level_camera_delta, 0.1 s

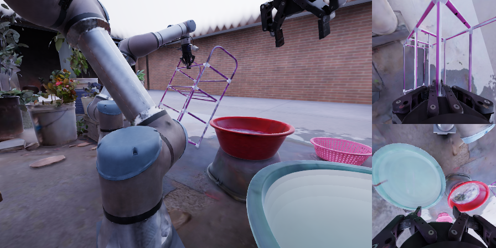R 257 -89 412, 42 88 21, -46 0 89, 88. L 23 -121 1450, 14 99 7, 88 -16 45, 14. Camera 487, 0 24 97, 100 0 0

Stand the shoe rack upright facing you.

L501509500500500500486
